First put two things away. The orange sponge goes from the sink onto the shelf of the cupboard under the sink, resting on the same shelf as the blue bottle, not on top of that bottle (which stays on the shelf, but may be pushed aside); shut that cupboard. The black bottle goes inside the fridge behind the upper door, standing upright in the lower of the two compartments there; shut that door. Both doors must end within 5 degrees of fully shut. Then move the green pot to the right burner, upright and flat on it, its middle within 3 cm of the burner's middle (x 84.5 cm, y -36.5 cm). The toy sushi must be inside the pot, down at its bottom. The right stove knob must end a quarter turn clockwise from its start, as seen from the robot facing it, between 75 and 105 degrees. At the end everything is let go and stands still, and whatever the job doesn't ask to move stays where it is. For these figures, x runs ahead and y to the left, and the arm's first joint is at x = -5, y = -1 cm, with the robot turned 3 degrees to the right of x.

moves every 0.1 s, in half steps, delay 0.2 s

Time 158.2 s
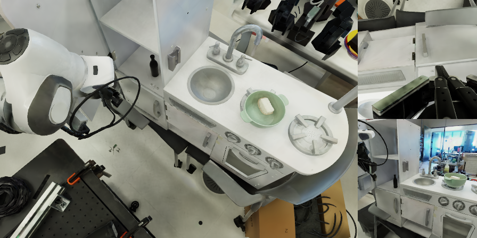C565 R453651337525593528427500568001e396529231

R379394411503510495500
R383394439503512495500
R387392477503512495500
R391394504504514497500
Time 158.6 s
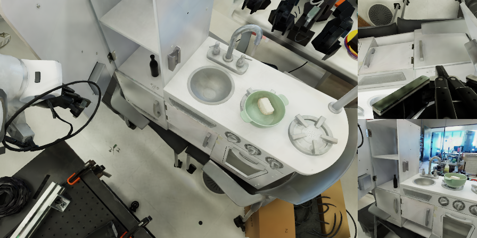C565 R436635324528591529428500570000e383526207

R393398526504514499500
R395398540502514502500
R408406559504514499500
R422414571506516497500
